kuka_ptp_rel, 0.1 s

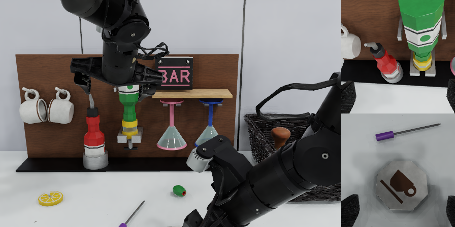R joints 42 107 -34 -17 -23 6, 267 -21 49, 42 57 -70, 80 -59 -1, 95. L joints -34 115 -91 52 46 -63, 498 126 205, 73 19 -65, 9 -98 -18, 96. Camera -185 29 355, 96 -2 -28, -2 -100 0

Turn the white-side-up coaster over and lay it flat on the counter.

R: PTP_REL {A1 -0.18, A2 -0.15, A3 -0.10, A4 -0.65, A5 0.11, A6 0.31}
R: GRIP(95.7)
L: GRIP(96.2)
